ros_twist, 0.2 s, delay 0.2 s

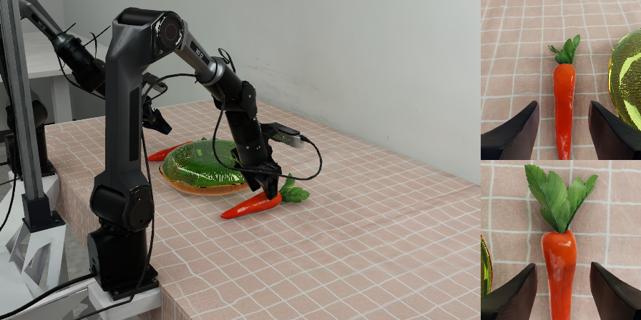R 344 -208 50, 30 0 -95, 4 -100 1, 49. L 296 176 92, 72 -4 -70, -7 -100 -1, 46. Camera -303 -1120 543, 51 78 -36, 84 -54 0

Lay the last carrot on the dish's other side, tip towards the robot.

right_twist: {linear: {x: -0.006, y: 0.001, z: 0.037}, angular: {x: 0.00, y: 0.00, z: 0.00}}
right_gripper: {position: 0.050}
left_twist: {linear: {x: 0.000, y: 0.000, z: 0.000}, angular: {x: 0.00, y: 0.00, z: 0.00}}
left_gripper: {position: 0.046}
